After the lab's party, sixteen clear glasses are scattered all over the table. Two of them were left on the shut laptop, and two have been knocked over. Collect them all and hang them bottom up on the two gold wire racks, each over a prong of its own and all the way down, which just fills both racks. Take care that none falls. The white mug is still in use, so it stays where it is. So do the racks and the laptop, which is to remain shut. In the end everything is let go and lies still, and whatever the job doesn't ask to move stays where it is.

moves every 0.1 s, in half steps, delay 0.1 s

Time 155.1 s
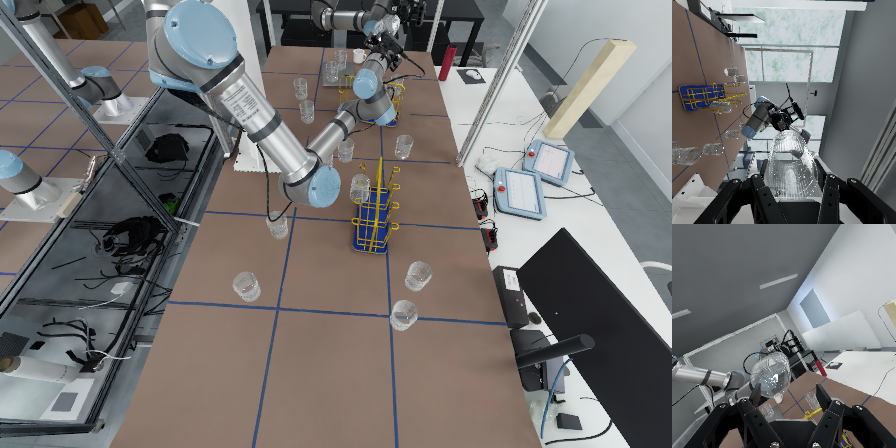C555 R550620542534497594582550472088 L552616566460500408500400500071

hold
L498504499501500498490
L494516495505502494490
L488534493510506487490
L480558490517510481490
L473582487523516473490
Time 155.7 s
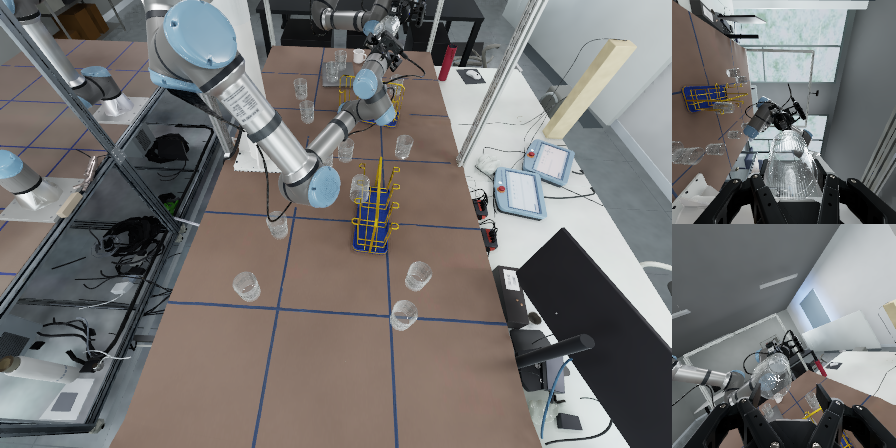C555 R550620542534497594582550472088 L552618566460502408498400498071

L467606487531522463490
L466628492537526455490
L468646498542530449490
L475660506547534442490
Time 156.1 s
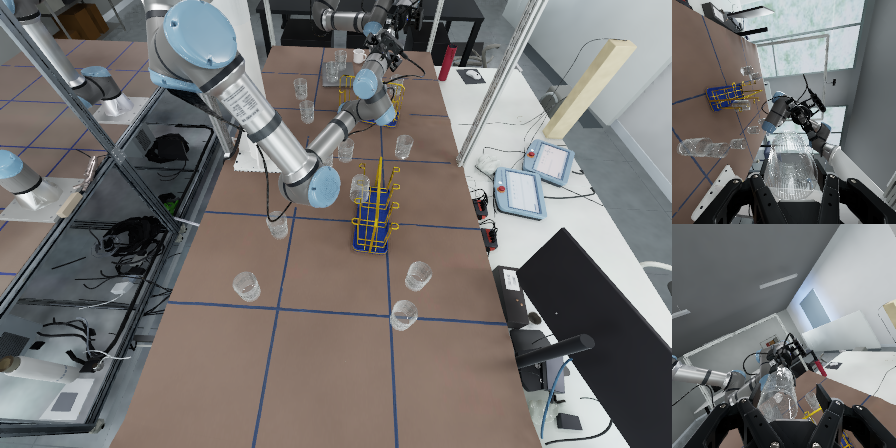C555 R550620542534497594582550472088 L549630565455519413484402487071

L484668518549538437490
L497674528551542433490
L510674540552546429490
L527668551553548427490
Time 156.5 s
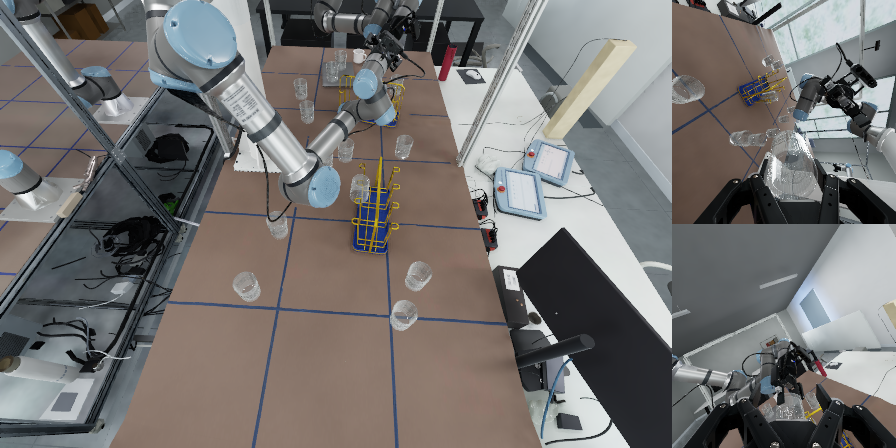C555 R550620542534497594582550471088 L546647566452543424461412474071

L543660558554550426490
L561646565554552426490
L578630570553552427490
L590612569552552429490
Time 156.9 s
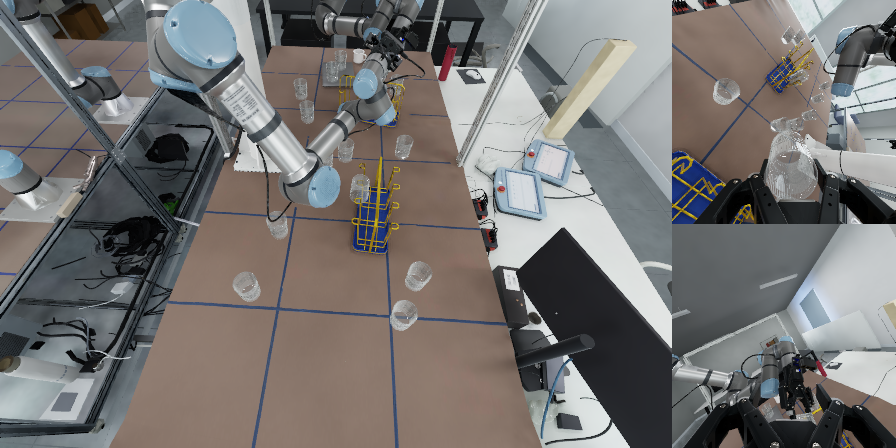C555 R550620542534497594582550472088 L550669574458575450429438467071

L599594568551550433490
L604574565549546437490
L605556558546544440490
L601540552541540446490
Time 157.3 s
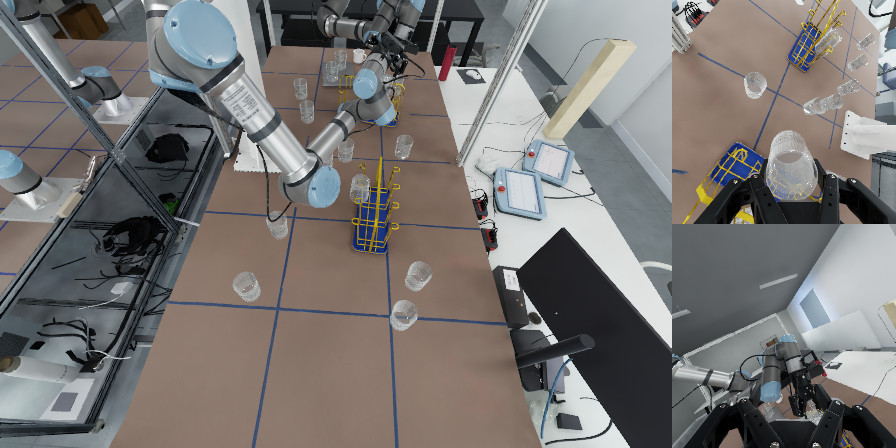C555 R550620542534497594582550472088 L562682583474593475409468474071

L593526543537536452490
L583514533532530459490
L567508524526524467490
L549502515518518476490
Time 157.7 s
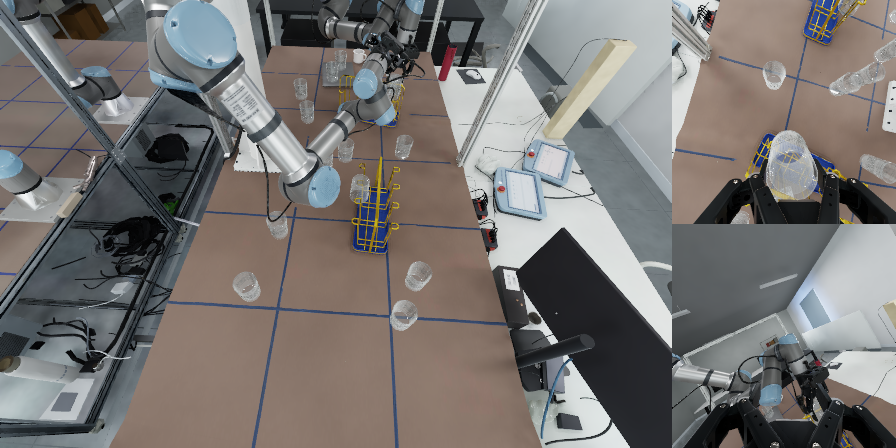C555 R550620542534497594582550472088 L573686589492599493402491484071

L532500507511512486490
L519500502506508492490
L510500497504504495490
L505500494
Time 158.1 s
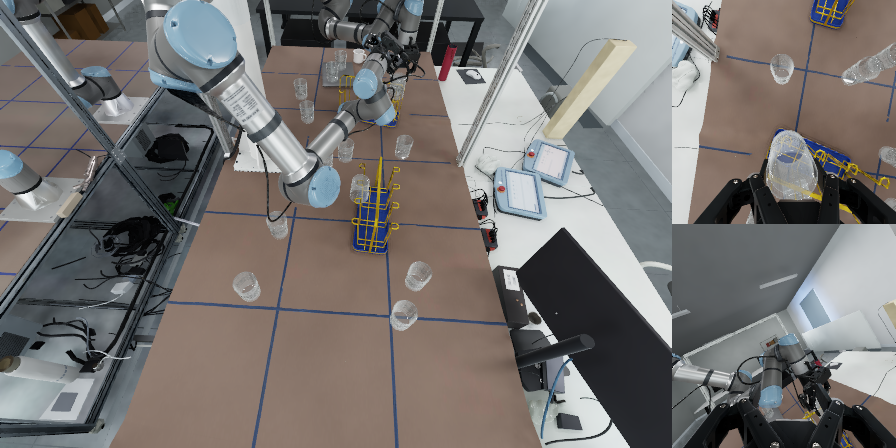C555 R550620542534497594582550472088 L578686592499600500401499489071

L502500494
L500500493
L500500493
L499500494
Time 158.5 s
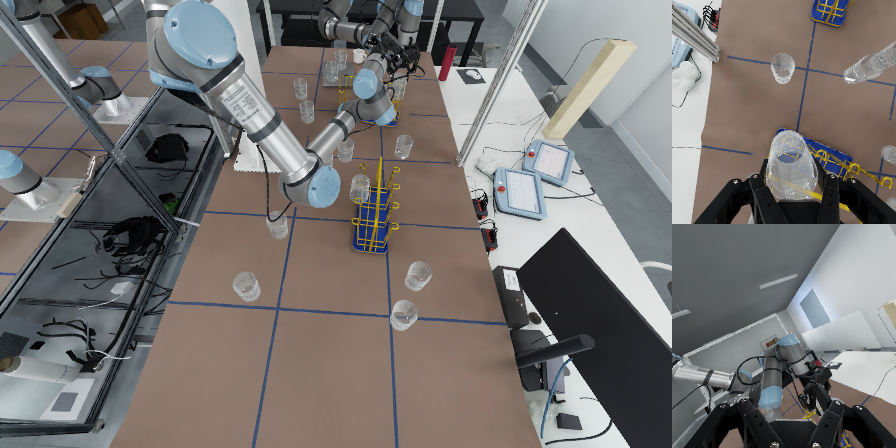C555 R550620542534497594582550472088 L578686591500600500400500490071

hold
hold
hold
hold
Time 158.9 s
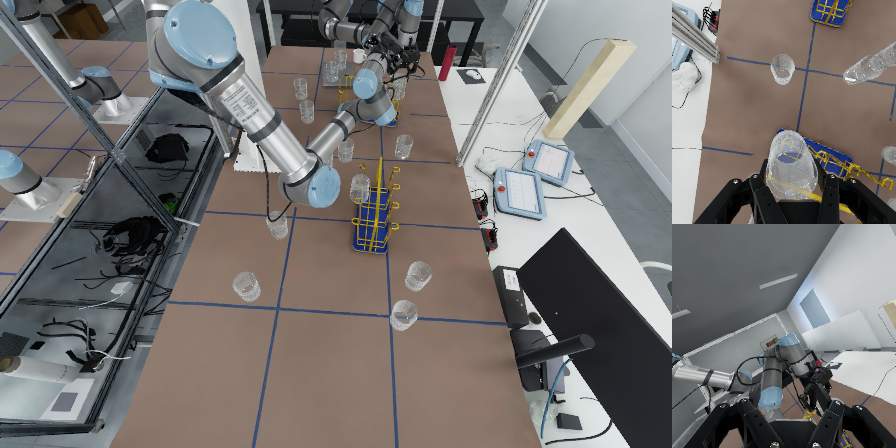C555 R550620542534497594582550472088 L578686591500600500400500490071

hold
L500510500
L500522497
L501534496
L500540497
L500546500
L500548503
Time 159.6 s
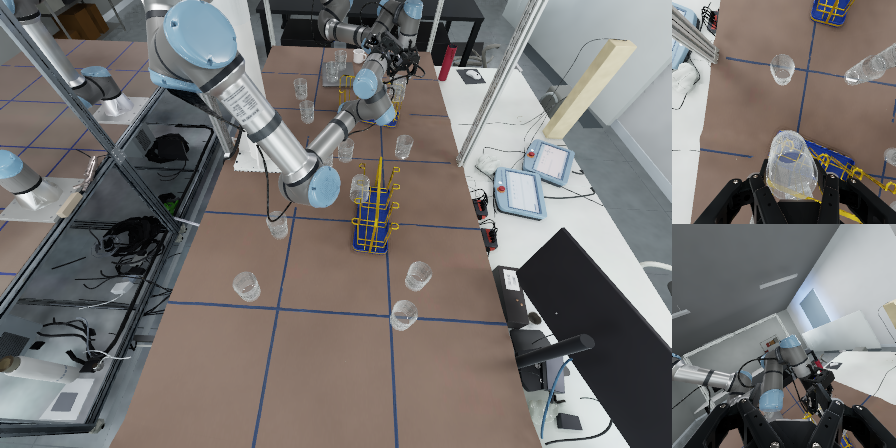C555 R550620542534497594582550472088 L578689590500600500400500491071

L500550503
L499552504
L499552504
L499554504
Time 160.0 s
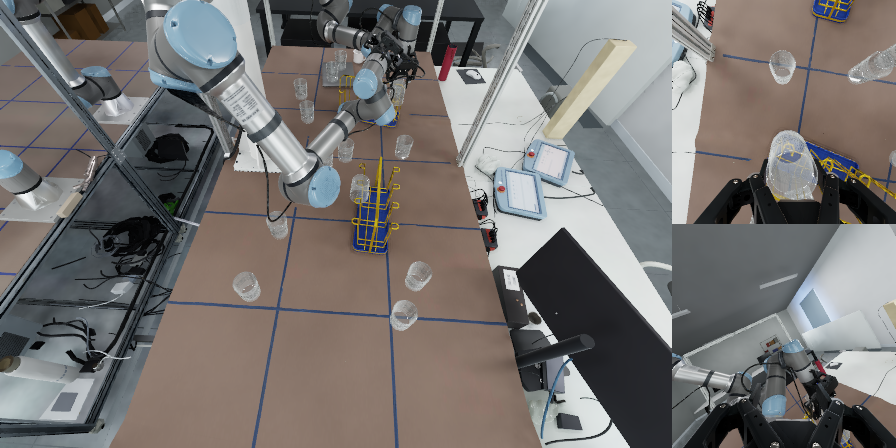C555 R550620542534497594582550472088 L578694589500600500400500491071

L499554504
L499546504
L499546504
L501546506
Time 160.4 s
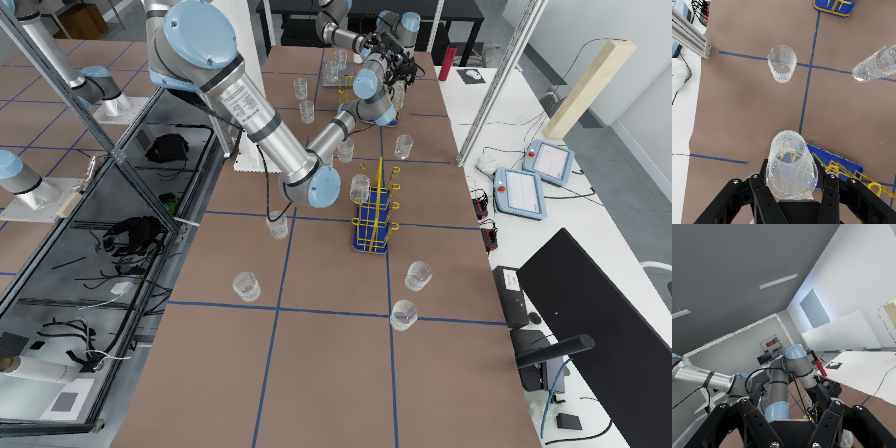C555 R550620542534497594582550472088 L578700589500600500400500491071

L501548506
L501550506
L498552506
L498552506
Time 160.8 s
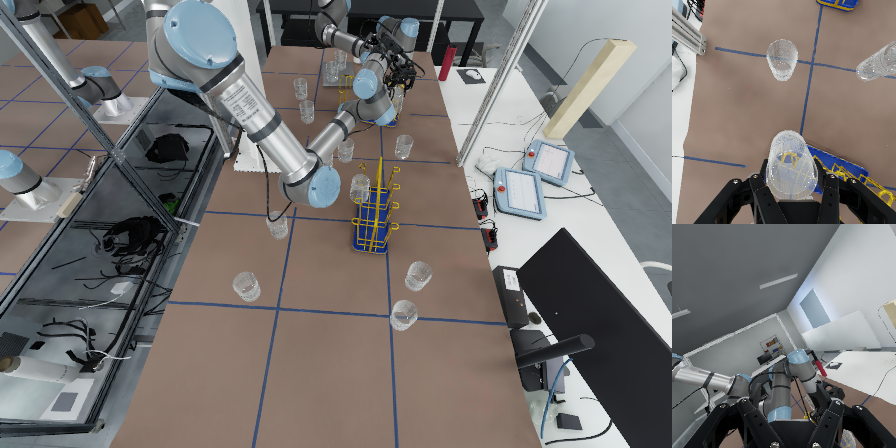C555 R550620542534497594582550472088 L578705589500600500400500491071

L498550506
L499546504
L499536504
L499526504
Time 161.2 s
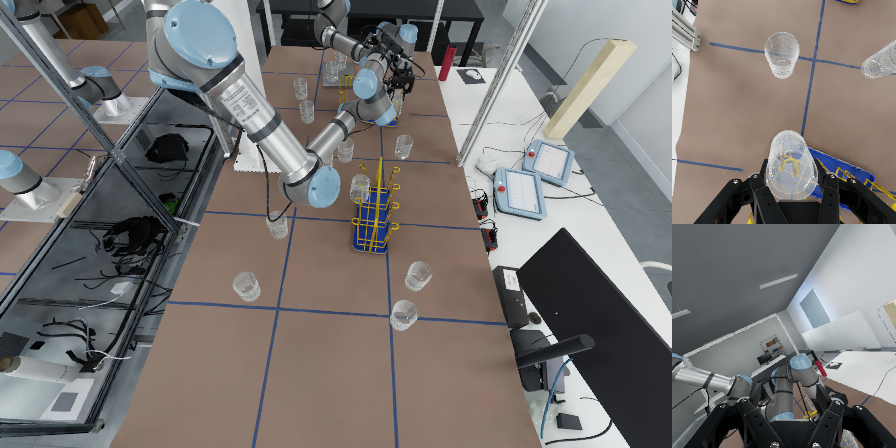C555 R550620542534497594582550472088 L578711589500600500400500491071

L501518506
L501512506
L501510506500500500514
L499508504500500500509
